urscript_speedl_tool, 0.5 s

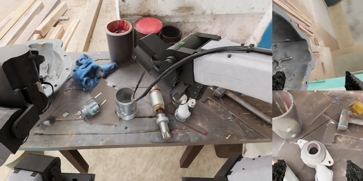R 148 388 354, 45 66 61, 80 1 -60, 73. L -311 314 351, -56 19 81, 26 -89 38, 72. Camera 567, -1 78 63, 100 1 0

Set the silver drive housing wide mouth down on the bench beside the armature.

speedl(in_tool([-0.001, 0.000, 0.001, -0.01, 0.00, 0.00]), a=5) # right
rq_move(55) # right
speedl(in_tool([0.000, 0.000, 0.000, 0.00, 0.00, 0.00]), a=5) # left
rq_move(56) # left
